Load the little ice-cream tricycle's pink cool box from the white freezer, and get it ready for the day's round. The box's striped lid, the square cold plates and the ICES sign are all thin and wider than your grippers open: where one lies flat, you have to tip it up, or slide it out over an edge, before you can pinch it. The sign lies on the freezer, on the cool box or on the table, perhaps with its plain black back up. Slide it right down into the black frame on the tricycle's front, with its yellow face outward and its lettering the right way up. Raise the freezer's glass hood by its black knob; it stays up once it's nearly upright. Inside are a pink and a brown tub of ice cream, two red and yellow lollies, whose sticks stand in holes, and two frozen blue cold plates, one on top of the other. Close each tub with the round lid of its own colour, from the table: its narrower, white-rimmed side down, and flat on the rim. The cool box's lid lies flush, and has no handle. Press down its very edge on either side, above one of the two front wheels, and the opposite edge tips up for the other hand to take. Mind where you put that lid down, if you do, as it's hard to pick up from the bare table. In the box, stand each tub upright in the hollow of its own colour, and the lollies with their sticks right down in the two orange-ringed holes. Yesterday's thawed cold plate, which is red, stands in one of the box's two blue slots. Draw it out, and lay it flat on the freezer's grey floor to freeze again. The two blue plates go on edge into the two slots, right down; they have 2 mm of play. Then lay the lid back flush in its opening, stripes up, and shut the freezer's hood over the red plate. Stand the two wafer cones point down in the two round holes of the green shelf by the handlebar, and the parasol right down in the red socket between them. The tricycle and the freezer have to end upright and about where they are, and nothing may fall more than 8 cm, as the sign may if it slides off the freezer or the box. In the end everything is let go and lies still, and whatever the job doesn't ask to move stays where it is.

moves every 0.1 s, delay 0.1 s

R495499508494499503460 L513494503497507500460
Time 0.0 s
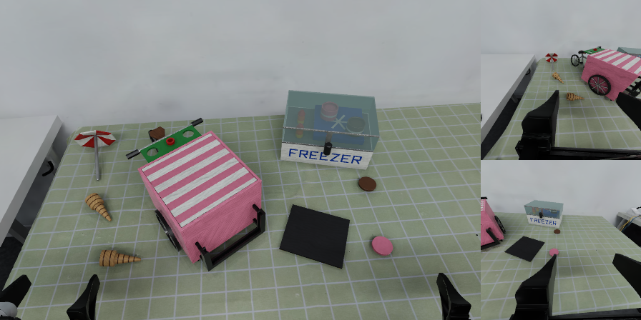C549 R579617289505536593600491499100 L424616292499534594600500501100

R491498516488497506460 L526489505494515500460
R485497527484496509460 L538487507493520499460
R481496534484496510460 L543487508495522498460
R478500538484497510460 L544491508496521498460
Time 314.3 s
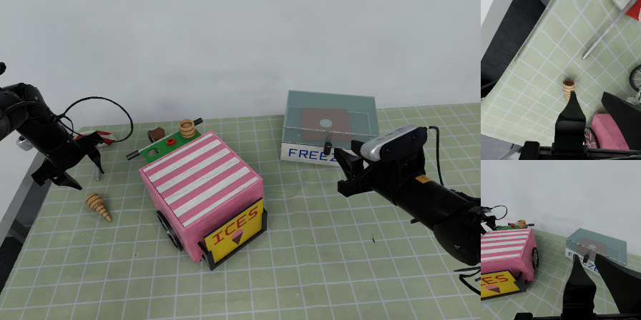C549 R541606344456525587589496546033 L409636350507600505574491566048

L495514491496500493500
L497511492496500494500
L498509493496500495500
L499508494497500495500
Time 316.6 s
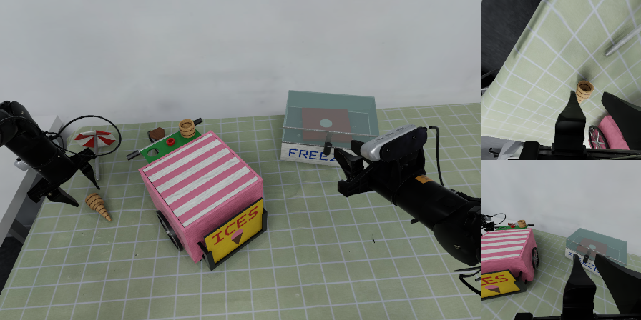C549 R541606344456525587589496546033 L406644345518598497573489567048

L503514502
L503513502
L503512501
L504512501
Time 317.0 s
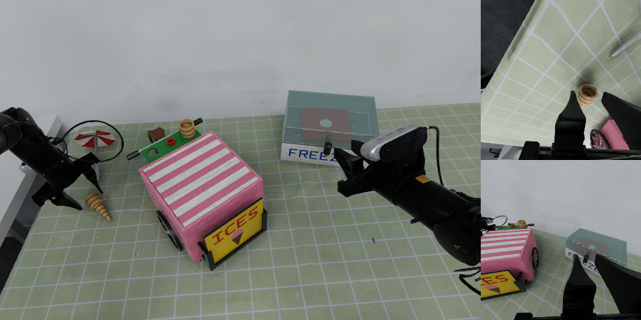C549 R541606344456525587589496546033 L406648346518598497573489567048

L504512501
L505512501
L504509501
L504506501
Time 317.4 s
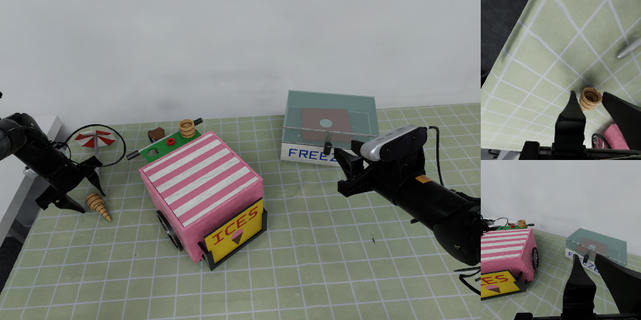C549 R541606344456525587589496546033 L406650346518598497573488567048

L503503501
L503503500501501501495
L503503500501501501495
L503503500500501501493
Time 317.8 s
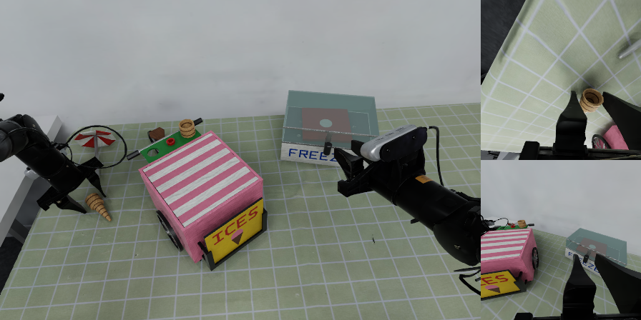C549 R541606344456525587589496546033 L407651346518598497573488567045

L502501501500500501493
L501500501500500501493
L500500500500500500493
L499500500500500500493
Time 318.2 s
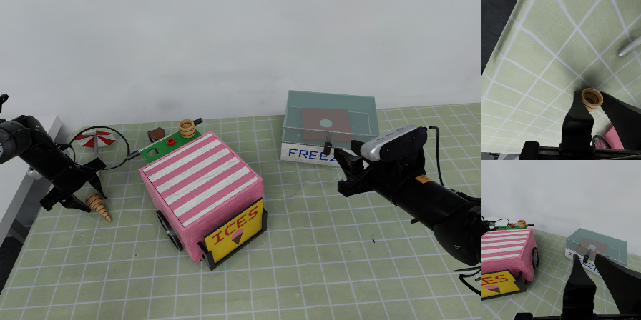C549 R541606344456525587589496546033 L408652346518598498574488567034

L499500500500500500493
L499500500500499500493
L499500500500500500495
L499500500500500500495
